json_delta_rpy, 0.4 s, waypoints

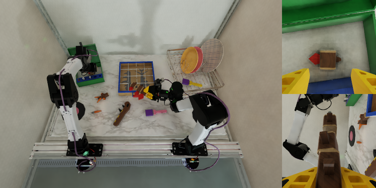R 300 -46 168, 17 99 -2, 0 -2 -100, 22. L 542 347 83, 48 5 -88, 11 -99 0, 50. Camera -116 -2 854, 51 -2 -86, -1 -100 2

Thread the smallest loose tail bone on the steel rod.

{"right": {"position": {"x": -0.1, "y": 0.2, "z": -0.2}, "rotation": {"roll": 0.3, "pitch": -0.2, "yaw": 0.0}, "grip": 0.00}, "left": {"position": {"x": 5.9, "y": -0.2, "z": -22.2}, "rotation": {"roll": -0.4, "pitch": 0.3, "yaw": -3.4}, "grip": 0.54}}
